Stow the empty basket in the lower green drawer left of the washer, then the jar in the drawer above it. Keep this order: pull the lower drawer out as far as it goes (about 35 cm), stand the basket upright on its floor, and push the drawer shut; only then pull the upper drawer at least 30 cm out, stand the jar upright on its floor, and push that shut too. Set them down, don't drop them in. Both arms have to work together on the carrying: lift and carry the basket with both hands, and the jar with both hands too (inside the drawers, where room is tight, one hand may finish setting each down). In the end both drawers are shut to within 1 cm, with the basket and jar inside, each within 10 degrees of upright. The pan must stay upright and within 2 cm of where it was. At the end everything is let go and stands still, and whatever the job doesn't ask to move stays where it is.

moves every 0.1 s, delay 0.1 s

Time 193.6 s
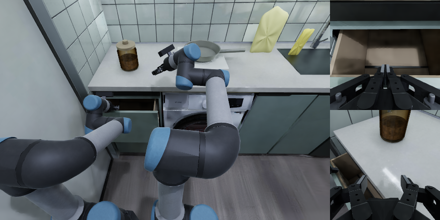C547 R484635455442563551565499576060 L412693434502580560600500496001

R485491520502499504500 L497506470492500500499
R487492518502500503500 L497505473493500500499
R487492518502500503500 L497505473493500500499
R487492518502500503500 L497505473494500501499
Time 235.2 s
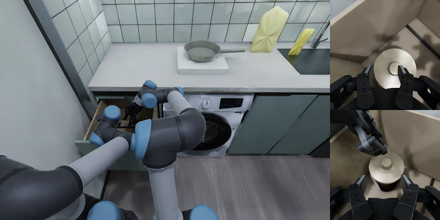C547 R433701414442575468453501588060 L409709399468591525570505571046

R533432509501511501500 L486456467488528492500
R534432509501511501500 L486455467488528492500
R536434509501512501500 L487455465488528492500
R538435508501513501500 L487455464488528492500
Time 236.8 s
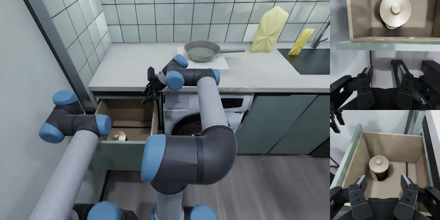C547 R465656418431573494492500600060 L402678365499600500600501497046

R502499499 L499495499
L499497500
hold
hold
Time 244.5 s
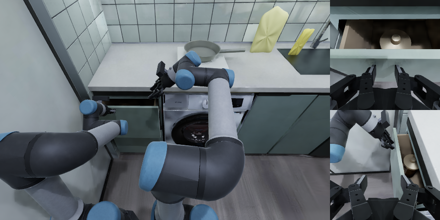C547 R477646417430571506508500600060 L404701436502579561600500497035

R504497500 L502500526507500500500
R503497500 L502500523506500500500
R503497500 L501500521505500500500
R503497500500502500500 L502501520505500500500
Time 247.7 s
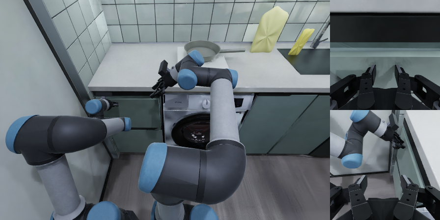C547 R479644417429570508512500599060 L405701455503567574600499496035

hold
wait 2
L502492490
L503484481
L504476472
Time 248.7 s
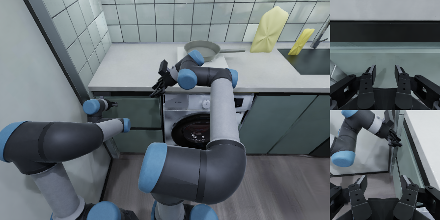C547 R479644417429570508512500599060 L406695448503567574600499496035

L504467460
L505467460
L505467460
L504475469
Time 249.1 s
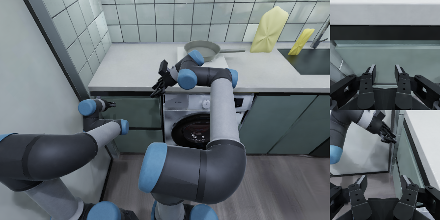C547 R479644417429570508512500599060 L406687440503567574600499496035

L502483478
L501491486
L500496492
L500499495
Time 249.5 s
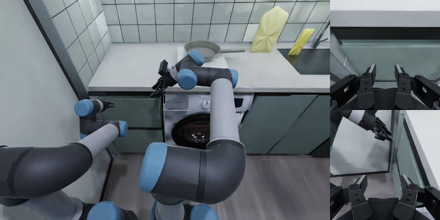C547 R479644417429570508512500599060 L407682434503567575600499496035

L500500496
L500500497
L500500498
hold
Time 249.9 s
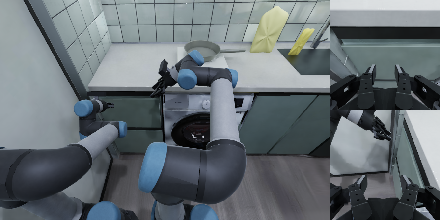C547 R479644417429570508512500599060 L407681433503567574600499496035

hold
hold
hold
hold
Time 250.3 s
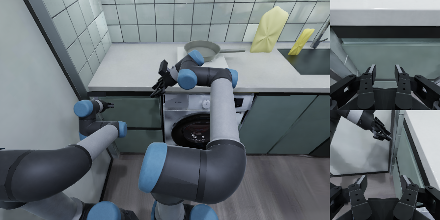C547 R479644417429570508512500599060 L407681433503567574600499496035

hold
hold
hold
hold
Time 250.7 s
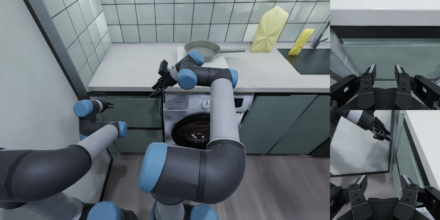C547 R479644417429570508512500599060 L407681433503567574600499496035

hold
hold
hold
hold
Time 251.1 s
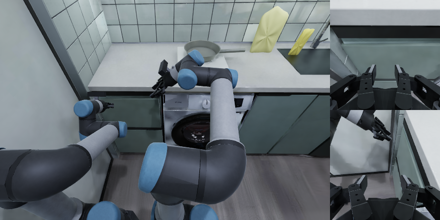C547 R479644417429570508512500599060 L407682433503567574600499496035

done
